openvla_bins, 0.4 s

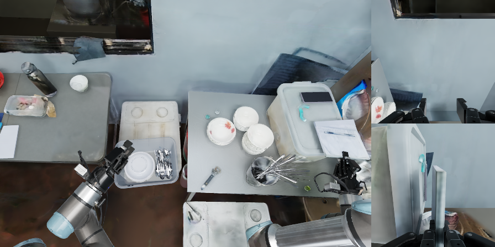R 682 137 959, 19 -87 46, 8 -45 -89, 13. L -195 81 774, 56 -72 42, 7 -46 -89, 48. Camera 1143, 8 -45 -89

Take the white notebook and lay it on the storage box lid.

126 135 141 128 128 128 1 128 128 128 128 128 128 140
